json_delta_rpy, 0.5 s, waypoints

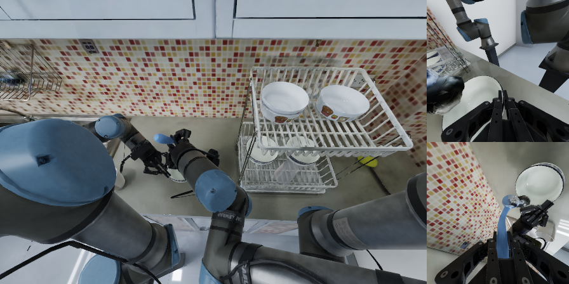R 383 163 305, 70 54 -47, -70 36 -62, 27. L 341 223 105, -50 -65 -58, -70 69 -18, 7. Camera 75 -7 758, 57 5 -82, 5 -100 -2

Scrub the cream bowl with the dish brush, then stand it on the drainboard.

{"right": {"position": {"x": -0.4, "y": -0.1, "z": 1.8}, "rotation": {"roll": 0.0, "pitch": 0.0, "yaw": 0.1}, "grip": 0.00}, "left": {"position": {"x": 11.8, "y": 25.9, "z": 1.3}, "rotation": {"roll": -0.1, "pitch": 0.0, "yaw": 0.0}, "grip": 0.00}}
